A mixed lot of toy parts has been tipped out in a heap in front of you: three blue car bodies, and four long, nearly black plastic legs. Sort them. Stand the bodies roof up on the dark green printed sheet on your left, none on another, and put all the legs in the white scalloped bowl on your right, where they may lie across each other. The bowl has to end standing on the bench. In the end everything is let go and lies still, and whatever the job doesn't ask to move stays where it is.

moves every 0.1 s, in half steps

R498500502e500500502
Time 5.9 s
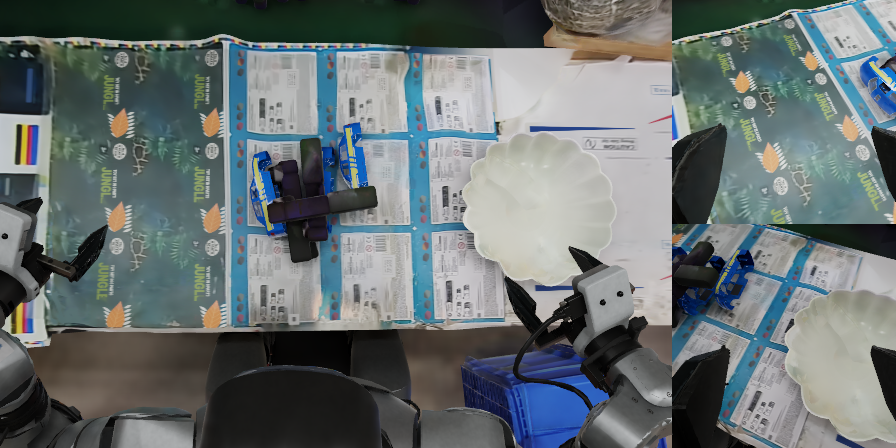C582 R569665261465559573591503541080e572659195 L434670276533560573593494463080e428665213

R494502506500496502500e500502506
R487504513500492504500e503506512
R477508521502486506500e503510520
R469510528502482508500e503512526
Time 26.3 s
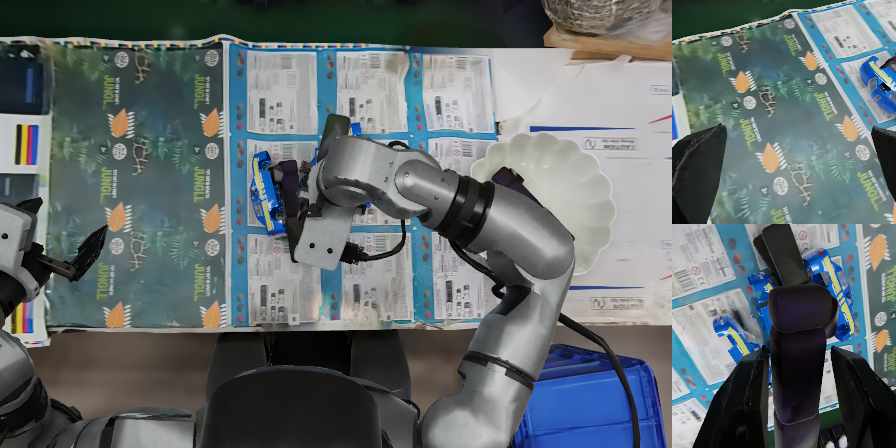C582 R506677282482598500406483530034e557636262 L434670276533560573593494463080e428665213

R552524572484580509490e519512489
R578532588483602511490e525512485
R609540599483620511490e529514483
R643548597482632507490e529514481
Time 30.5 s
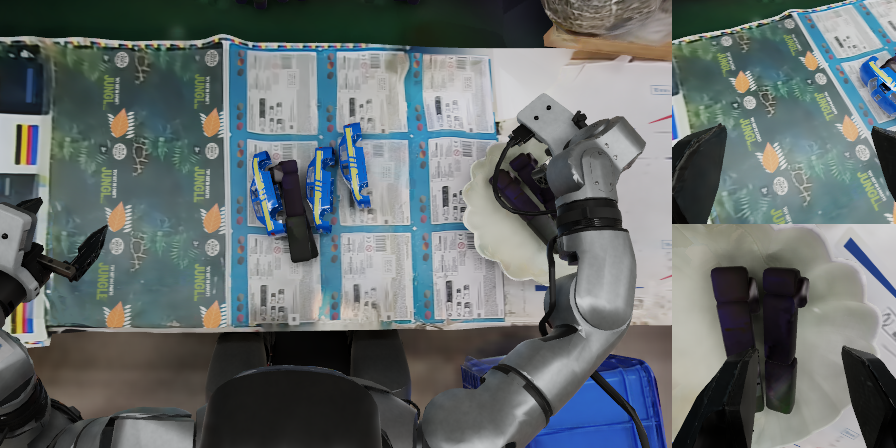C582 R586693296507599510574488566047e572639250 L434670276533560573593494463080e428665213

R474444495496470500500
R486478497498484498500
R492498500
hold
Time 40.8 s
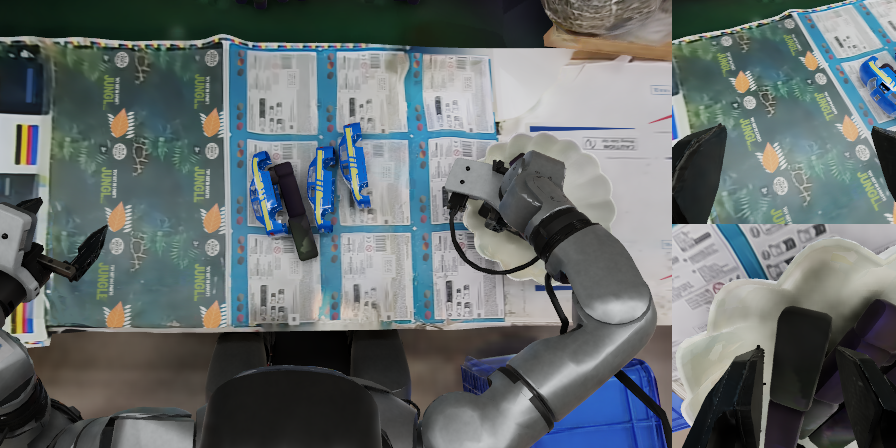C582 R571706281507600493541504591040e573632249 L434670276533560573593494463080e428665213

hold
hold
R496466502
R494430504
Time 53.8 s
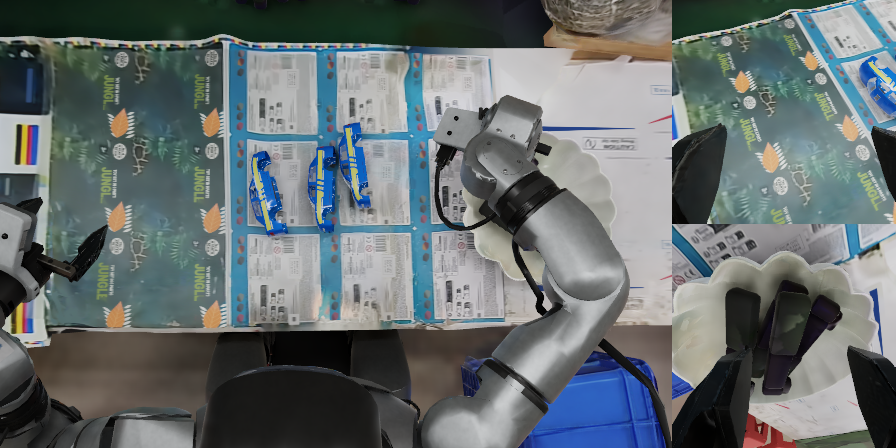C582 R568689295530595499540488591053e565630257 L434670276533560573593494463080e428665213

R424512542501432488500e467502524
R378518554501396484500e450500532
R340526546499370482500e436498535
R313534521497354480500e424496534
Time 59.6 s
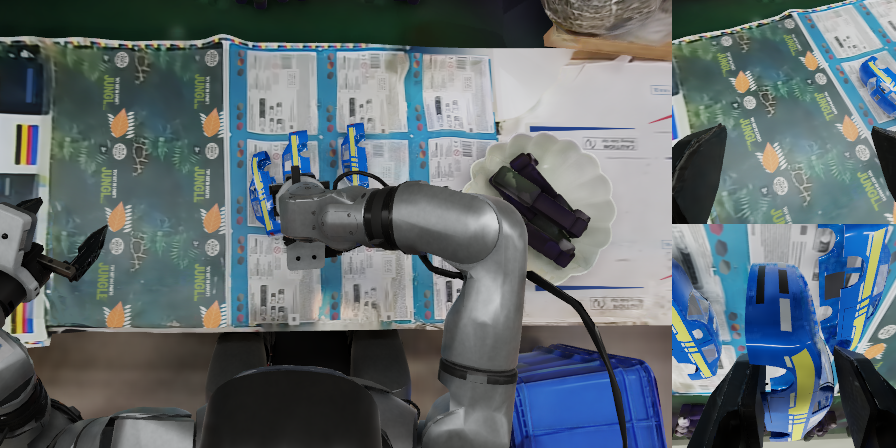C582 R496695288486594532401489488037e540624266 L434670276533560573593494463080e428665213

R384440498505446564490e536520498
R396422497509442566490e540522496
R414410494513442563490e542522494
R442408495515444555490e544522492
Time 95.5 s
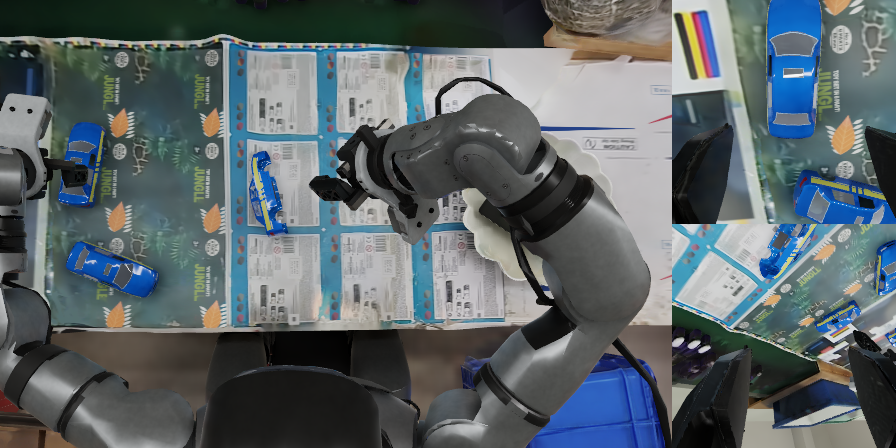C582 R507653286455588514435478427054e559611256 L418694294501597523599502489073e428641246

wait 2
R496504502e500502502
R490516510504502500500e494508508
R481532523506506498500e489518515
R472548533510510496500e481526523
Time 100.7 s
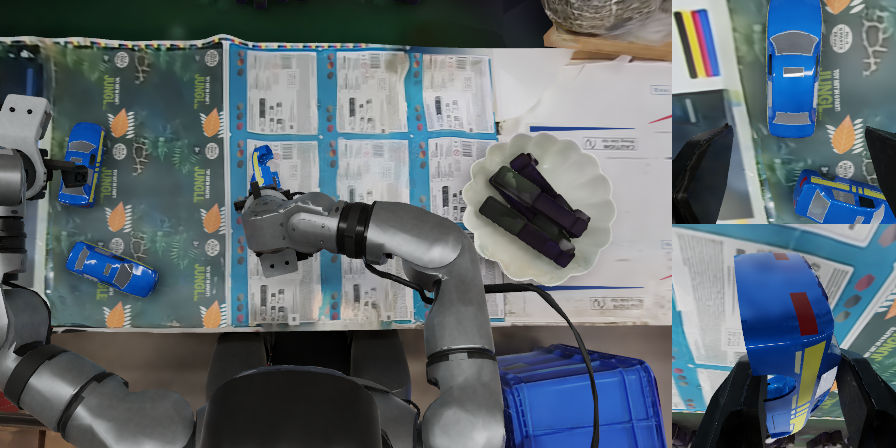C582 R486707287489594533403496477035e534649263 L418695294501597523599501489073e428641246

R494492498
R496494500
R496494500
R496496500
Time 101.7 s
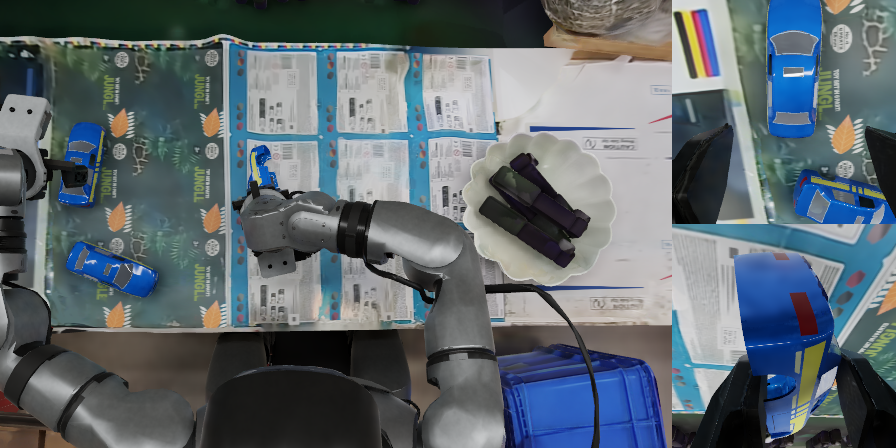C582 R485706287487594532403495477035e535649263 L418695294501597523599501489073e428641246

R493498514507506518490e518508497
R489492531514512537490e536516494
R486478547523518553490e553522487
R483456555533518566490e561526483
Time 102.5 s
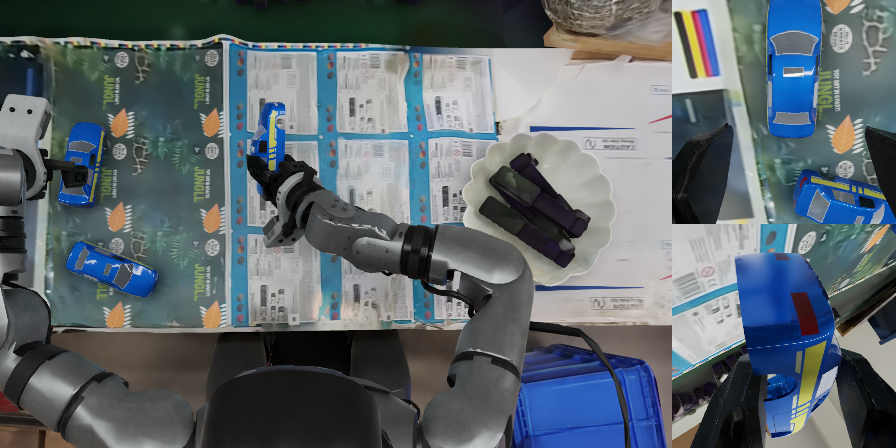C582 R485693301446557563420443483035e553655257 L418695294501597523599501489073e428641246

R501428514532502537490e527508483
R496458506519500519490e512504491
R496480502508498508490
R498490500
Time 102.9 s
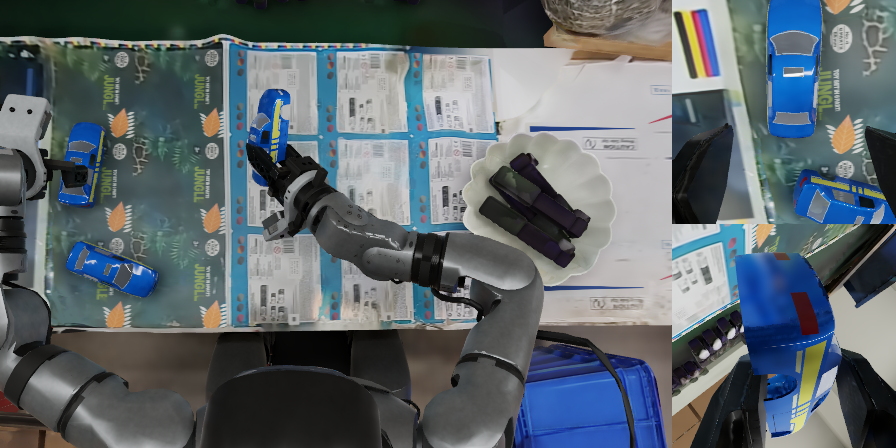C582 R486687302442544568426436478035e555655256 L418695294501597523599501489073e428641246

R498494498
R498494498
R496496498
R498496498
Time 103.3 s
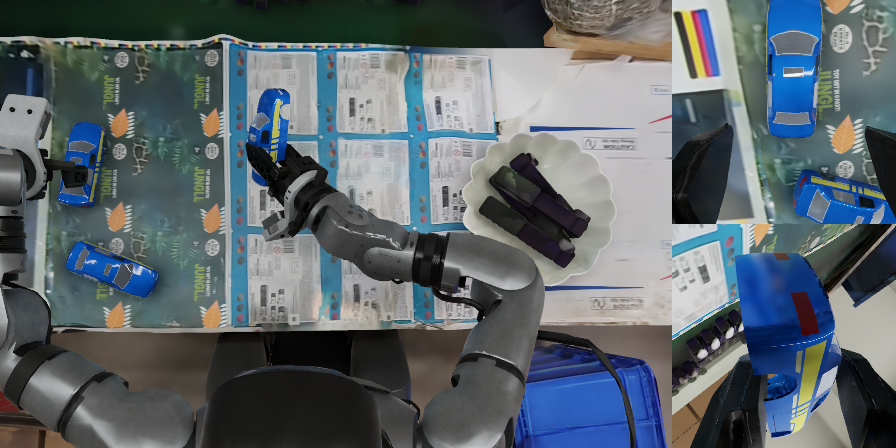C582 R485686302441543568427436477035e556655256 L418695294501597523599501489073e428641246

hold
hold
hold
hold
L539500516503504484500e506504508
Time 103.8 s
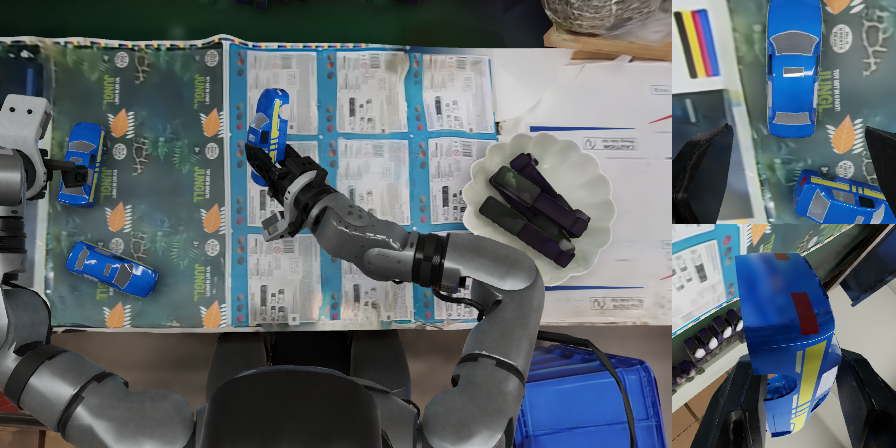C582 R485686302441543568427436477035e556655256 L419695294502597523599501488073e429641247

L634494548509514447500e521512527
L748466574517528403500e542518550
L818418571518540373500e559516559
L712426540512528411500e540508538
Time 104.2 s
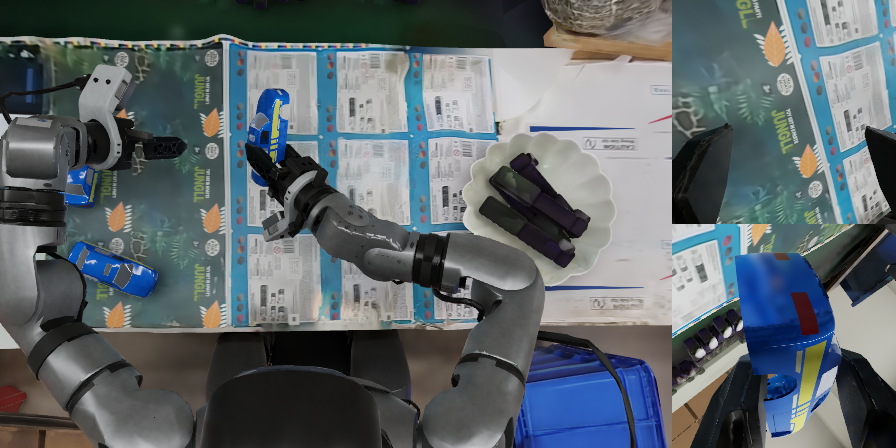C582 R485686302441543568427436477035e556655256 L454691304548584525587458474073e435644253

L677406519508526422500e538502532
L637414509507520438500e531500525
L602434505506516456500e523500517
L536466504505506480500
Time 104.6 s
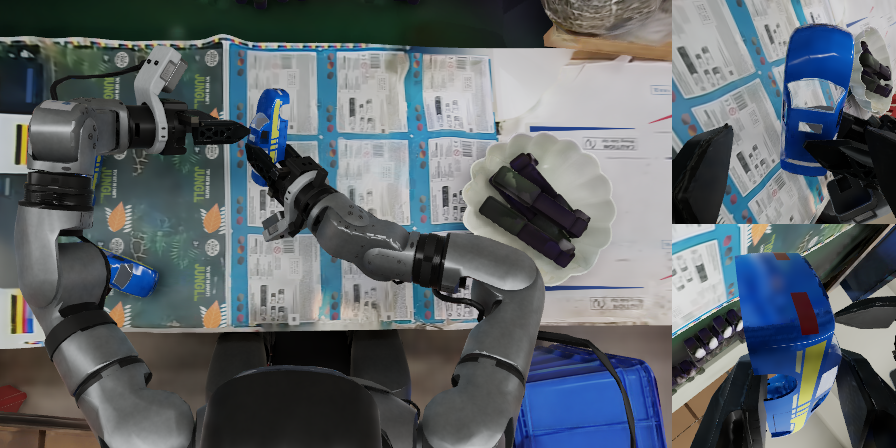C582 R485686302441543568427436477035e556655256 L479679306579558520561430463073e441645257

L514482503504504492500
L512484503504504496500
L510490502
L510492502
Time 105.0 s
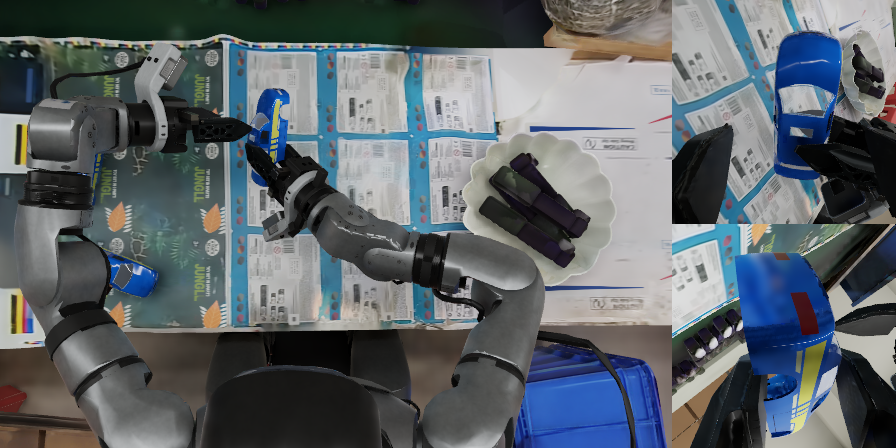C582 R485686302441543568427436477035e556655256 L480677306580557520560429462073e441645258

L508494502
L508494502
L506496500
hold
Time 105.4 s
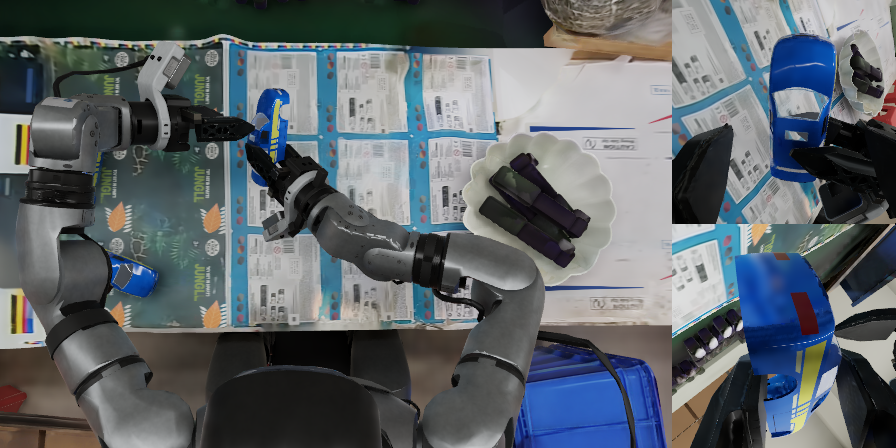C582 R485686302441543568427436477035e556655256 L481677306580556519559429461073e441644258

hold
hold
hold
L512508501497506488500
L524518505495514476500
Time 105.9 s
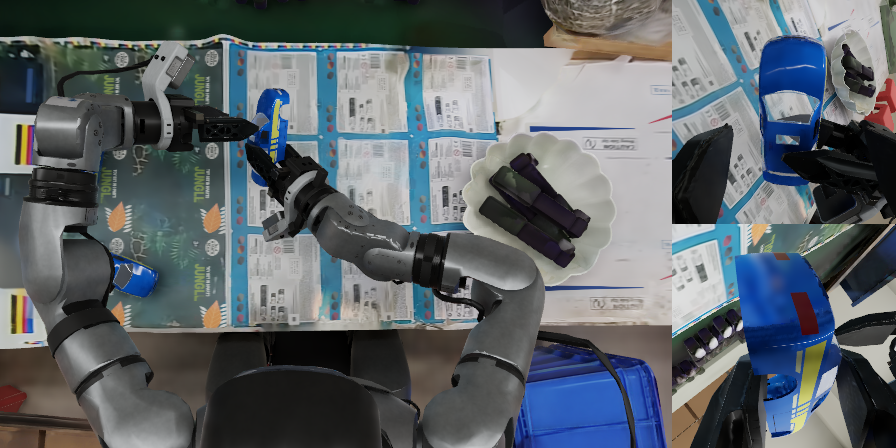C582 R485686302441543568427436477035e556655256 L483677306584551516553425460073e442645259

L526528507495510484500
L518528507
L516520505
L516520503
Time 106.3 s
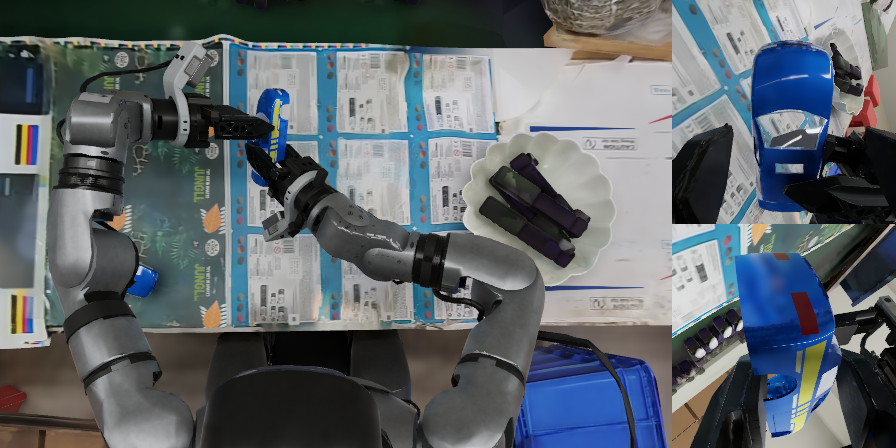C582 R485686302441543568427436477035e556655256 L487680307587547513548422459073e447646261

L514516503
L512514503
L512512501
L510512502
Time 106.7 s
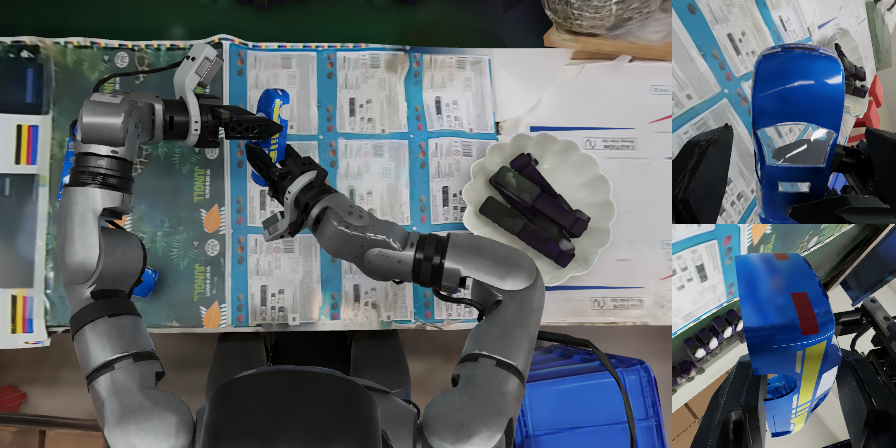C582 R485686302441543568427436477035e556655256 L490682308587548513549423459073e449647262

L510510502
L510510502
L504508502500500500460
L500506500500500500460
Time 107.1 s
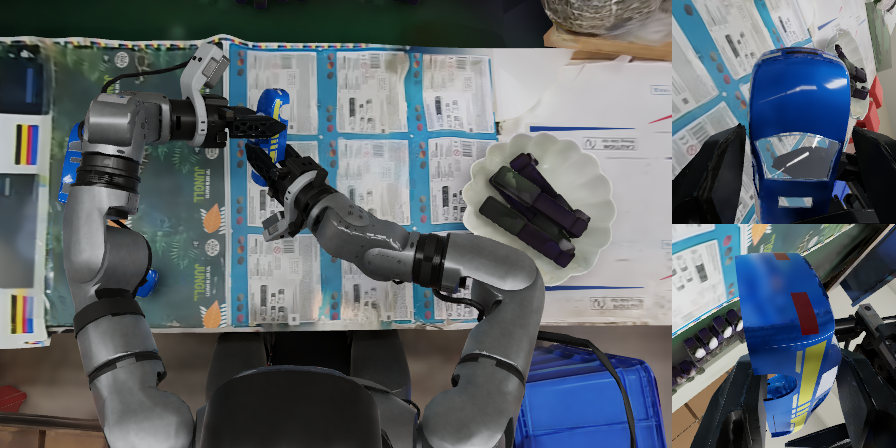C582 R485686302441543568427436477035e556655256 L492683308587548513549423459058e450647262

L498504498500500502460
L500502496498500500460
L502502498498500500460
L502502498498502500460
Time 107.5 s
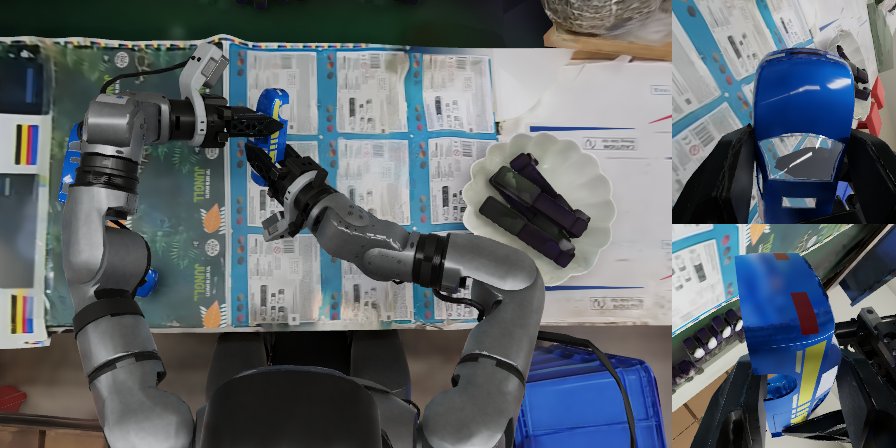C582 R485686302440543568427436476035e556655256 L491683308587548514549423459048e450647262

L502504498
L500502498
hold
hold
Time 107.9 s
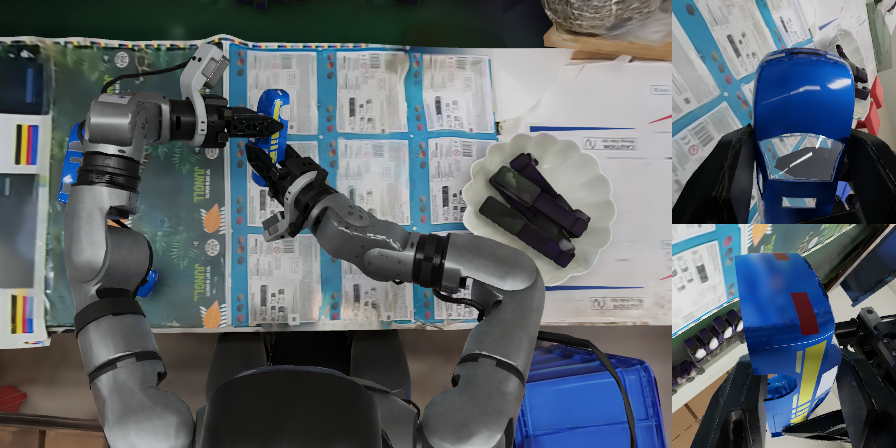C582 R485686302441543568427436477035e556655256 L491683308587548514549423459048e450647262

R498498500500500500518
R500500502500502500518
R500500502500502500514
hold
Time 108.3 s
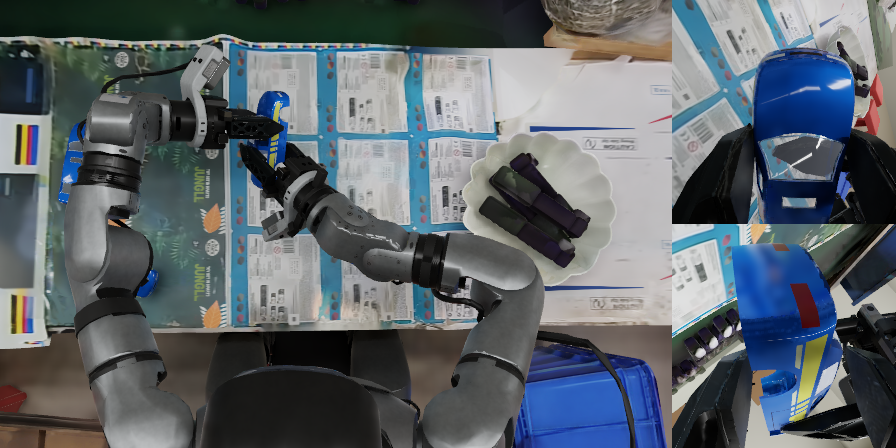C582 R485686302441543568427435477051e556655256 L491684308587548512549423460048e451647262

hold
hold
hold
R508496492
R513490483
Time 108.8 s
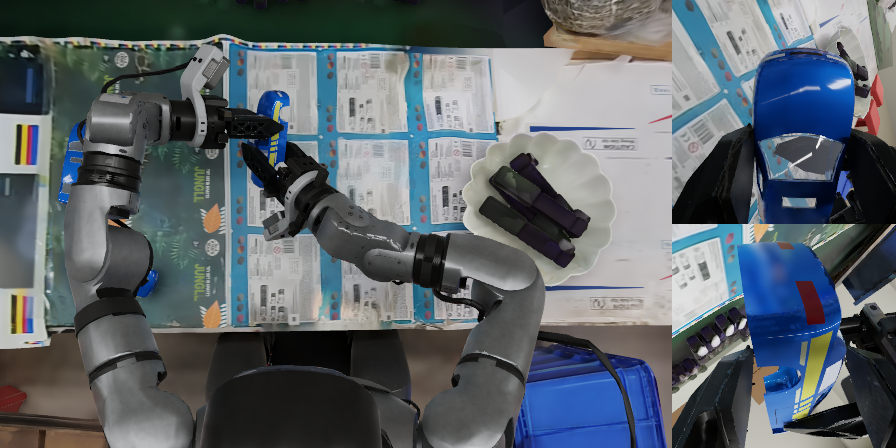C582 R486686302442543569427436478051e556655255 L491684308587548513549423459048e451647262

R517486475
R517486473
R515486473
R509490480
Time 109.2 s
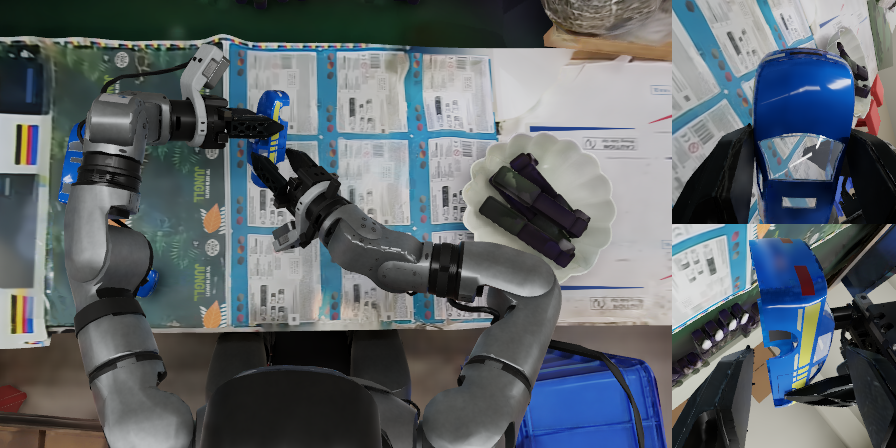C582 R489683298442543569427436477051e560654254 L491683308587548513549423459048e451647262

R507492482
R509494484
R511492483
R511494481
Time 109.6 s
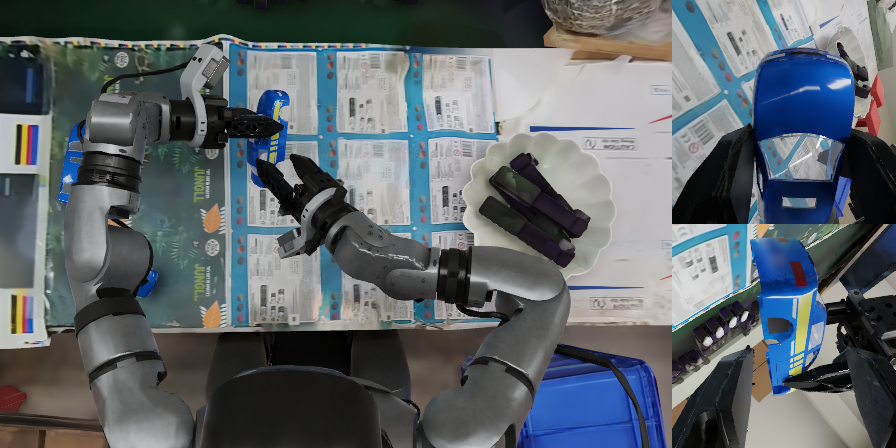C582 R491682296441543569427436477051e562653253 L491683308587548513549423459048e451647262

R511494483
R509494484
R507496486
R507496486
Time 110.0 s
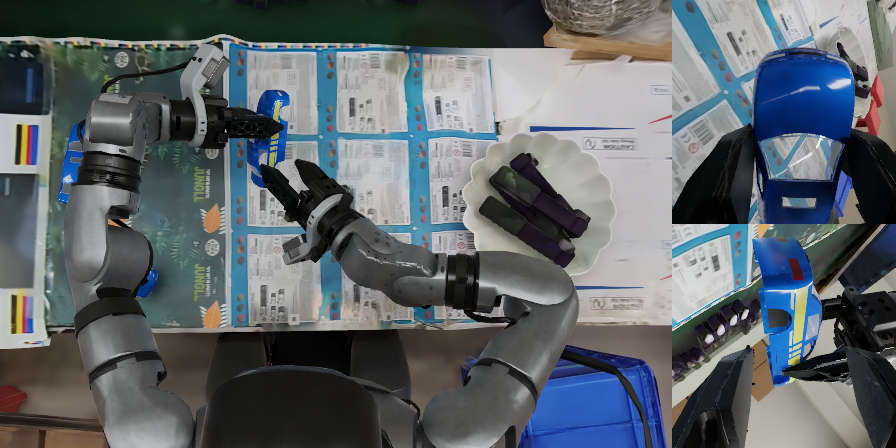C582 R493680294441542569427436477051e564653252 L491683308587548513549423459048e451647262

R507498488
R507498488
R506498490
R507488488
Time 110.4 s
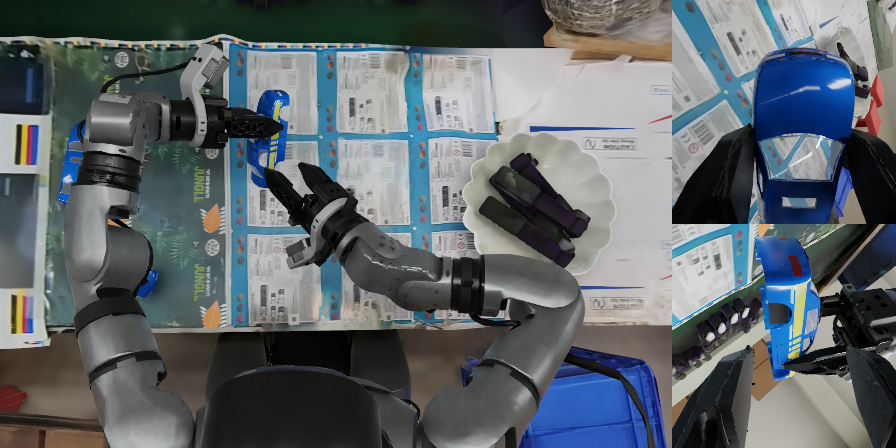C582 R494680293441543569427436477051e566652251 L491683308587548513549423459048e451647262

R509478484
R507480488
R502490492
R500500496
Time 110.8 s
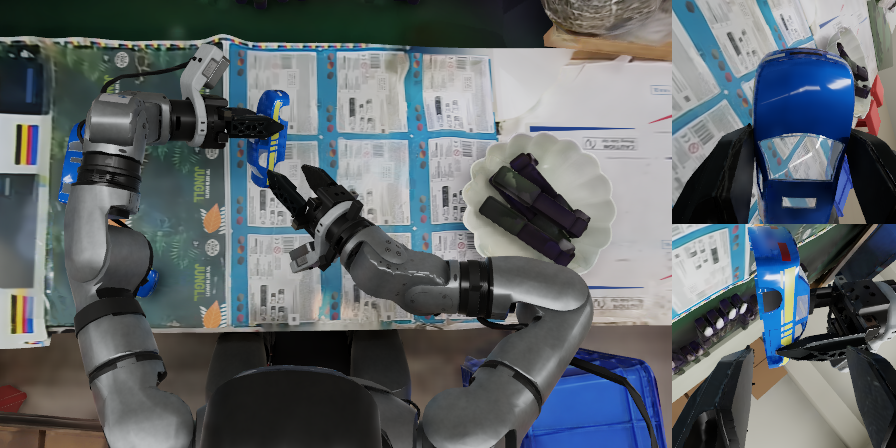C582 R495677292441542569427436477051e567651250 L491683308587548513549423459048e451647262

R500502496
R500502496
R500502496
R500502496
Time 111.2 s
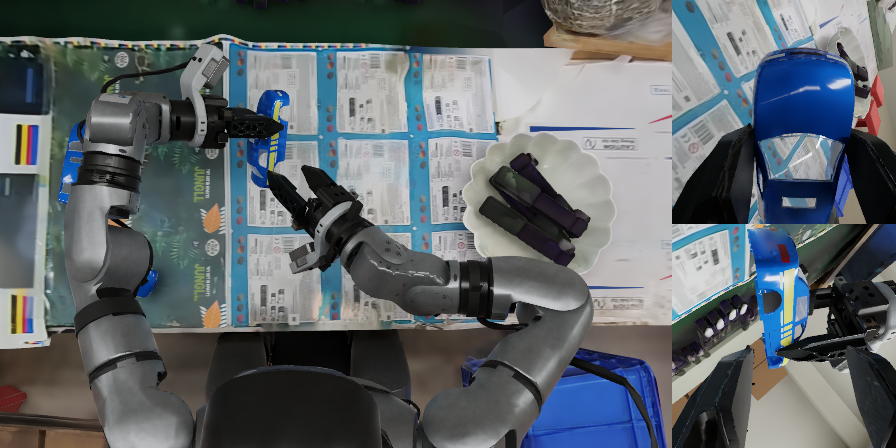C582 R495677291441542569427436477051e567651250 L491683308587548513549423459048e451647262

hold
hold
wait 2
L494512496500502508490e496502498
L471544485500508532490e492502496
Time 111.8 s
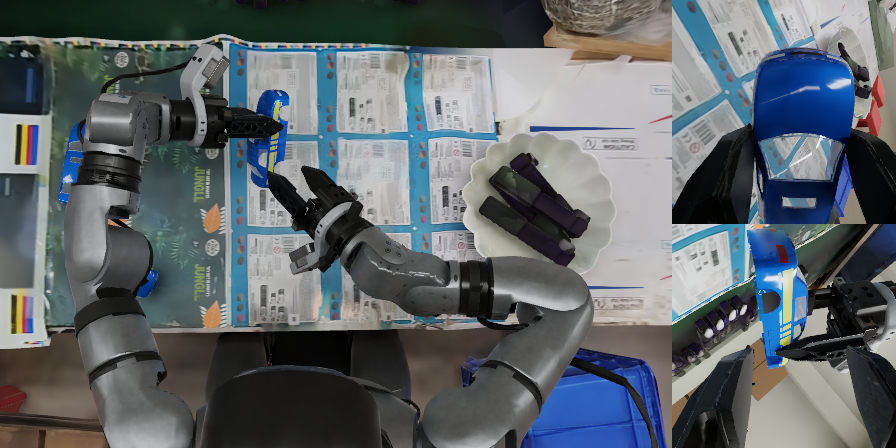C582 R495677291441543569427436477051e567651250 L491684308585550513551424459048e450647262

L435586471499516566490e488502495
L392620457499524596490e484502493
L358624453499530612490e482502491
L335612452500534616490e482504491
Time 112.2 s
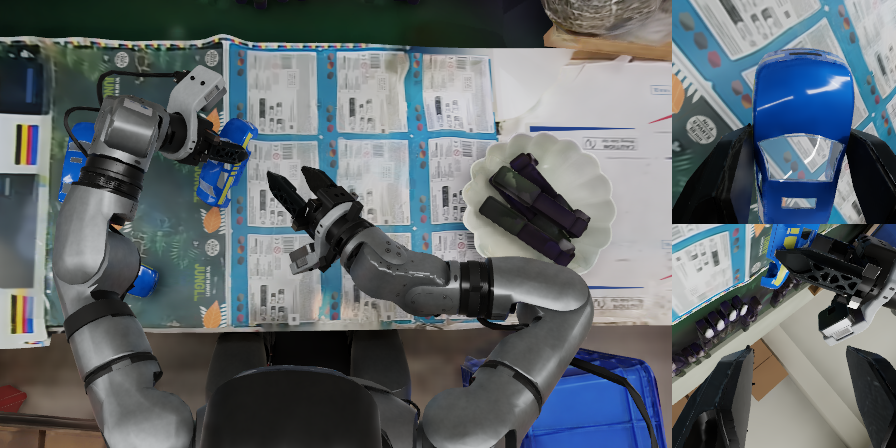C582 R495677291441543569427436477051e567651250 L473701302549587504575459448048e448647261

L334586458499534608490e484504491
L354558467498532590490e486504491
L397534477497522562490e492504494
L439518487498510534490e496504496
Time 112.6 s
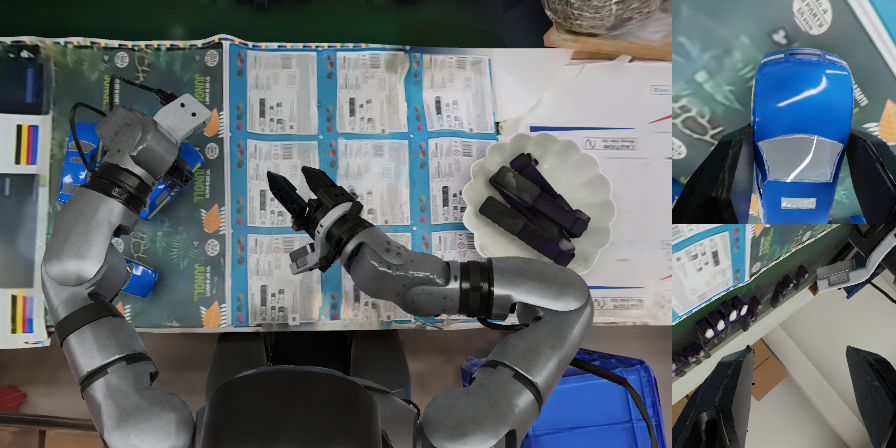C582 R495677291441543569427436477051e567651250 L453710297507600499575494435048e446647260

L468508494499502516490
L480506495500500510490
L482506495500500508490
L484506495498500506490
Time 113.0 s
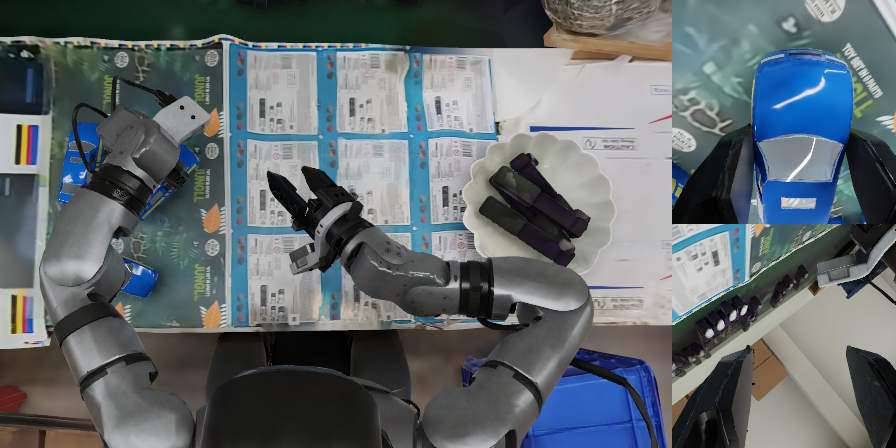C582 R495677291441543569427436477051e567651250 L452710297503600499574497433048e445647260

L484506495498498506490
L486504497
L492504496
L496502498
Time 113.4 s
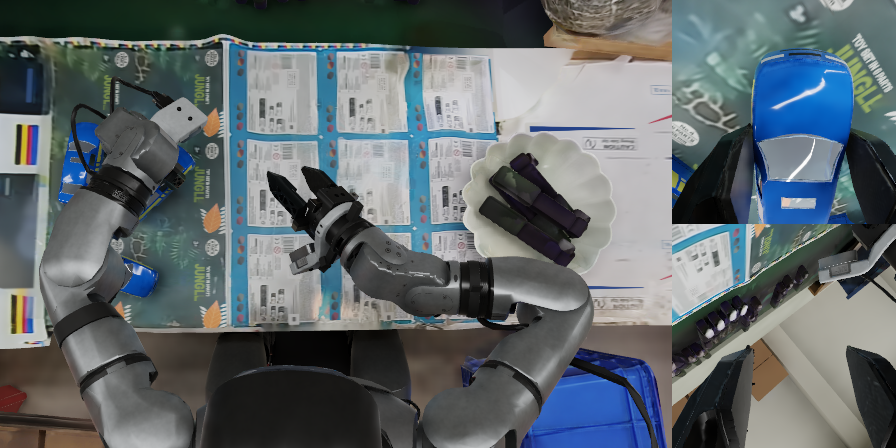C582 R495677291441543569427436477051e567651250 L451711297501600499575498434048e445647260

hold
hold
hold
hold
L502516500
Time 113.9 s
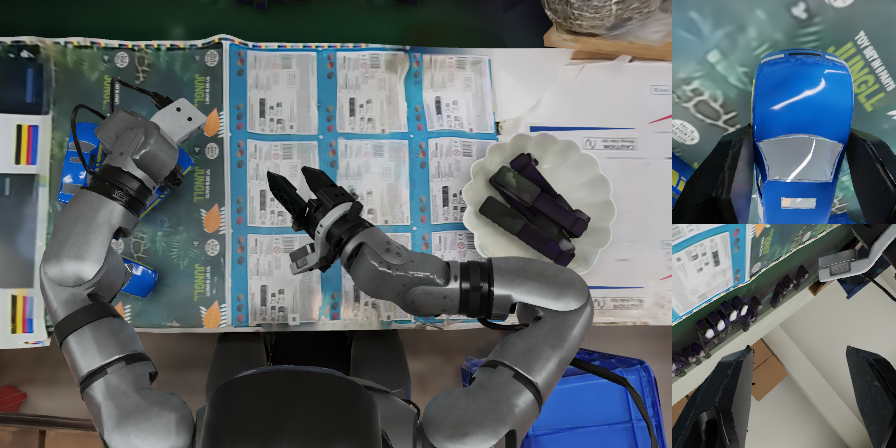C582 R495677291441543569427436477051e567651250 L450711296501600498575498434048e446648260

L502532500
L500530502
L500518506
L500506506504500498522
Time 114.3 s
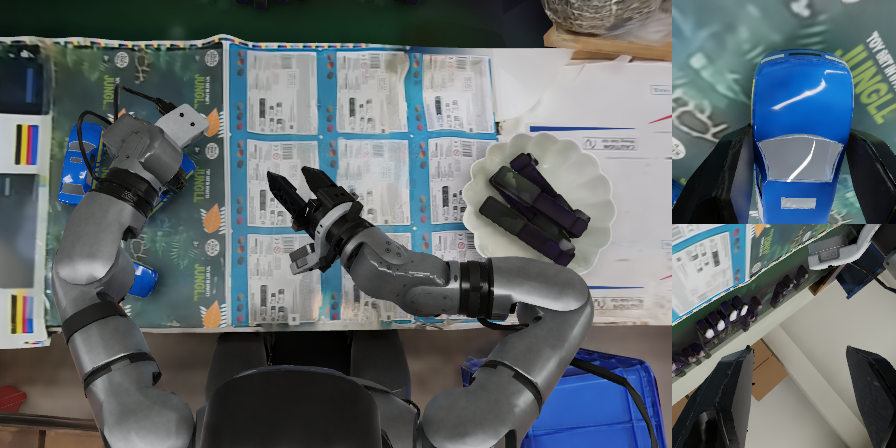C582 R495677291441543569427436477051e567651250 L450715296500600498575499434049e447650260

L502504504502500498522
L502502502500500498518
hold
hold
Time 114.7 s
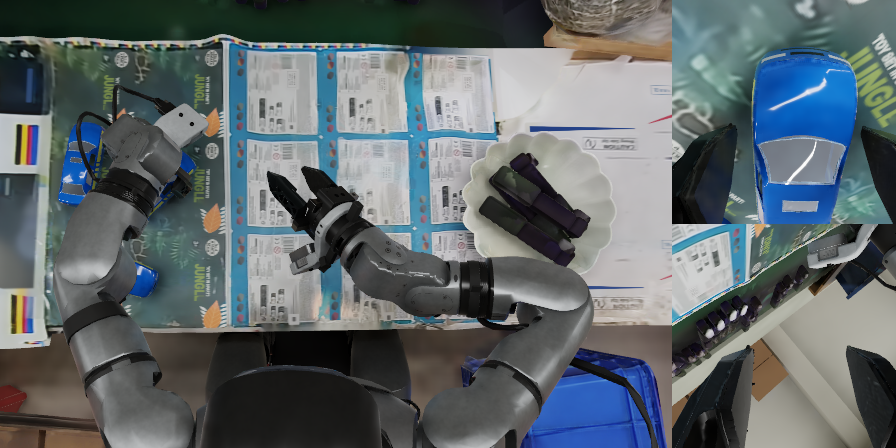C582 R495677291441543569427436477051e567651250 L450716296500600498575498434068e447650260

hold
hold
L502464502
L500430502
L502416498
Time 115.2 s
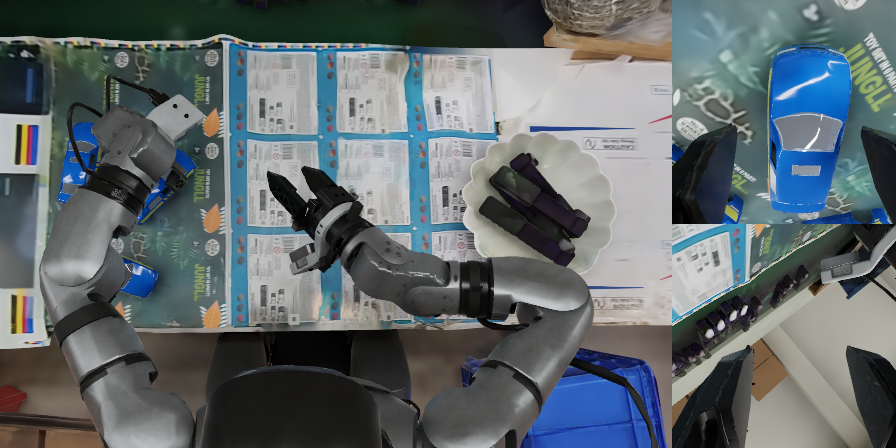C582 R495677291441543569427436477051e567651250 L449708298500600500575500434068e445646260

L508426492
L506434492
L506434492
L504460494
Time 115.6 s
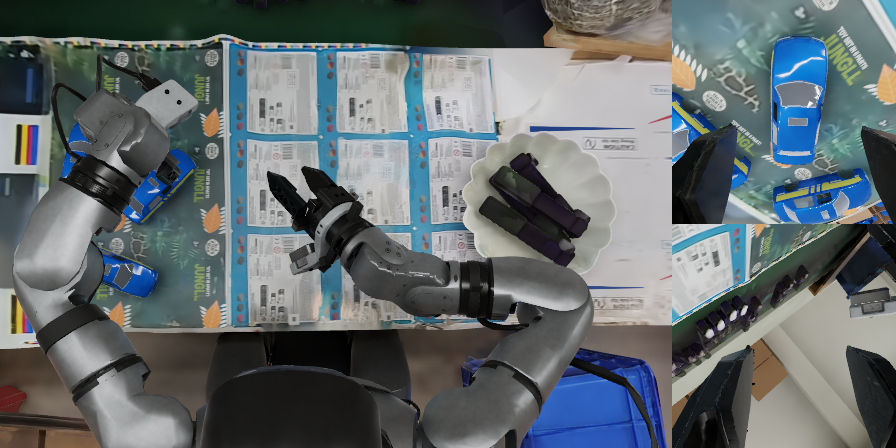C582 R495677291441543569427436477051e567651250 L450696298500600500575499434068e443639260

L502484494
L502500496
hold
hold
